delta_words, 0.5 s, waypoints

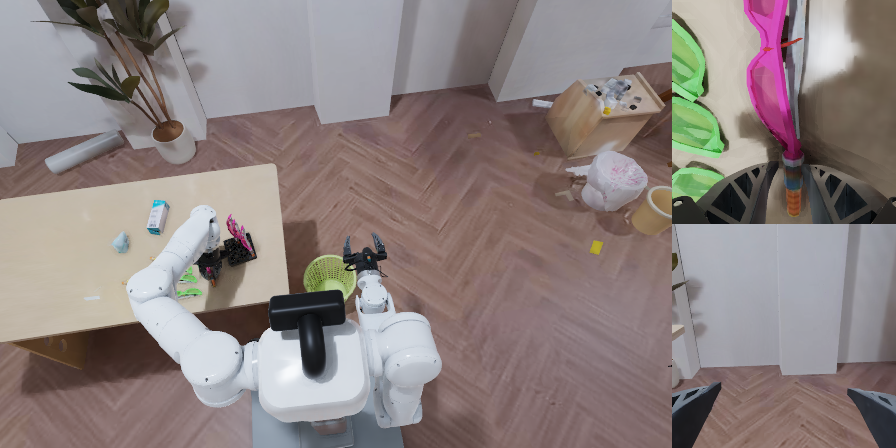R 65 1250 681, -13 13 98, 99 4 12, 85. L -463 1307 569, -16 95 -26, 89 25 37, 22. Camera 1326, -2 86 51, 100 2 0

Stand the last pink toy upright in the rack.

L up 9 near 4 tipaway 2 cw 2 close 22
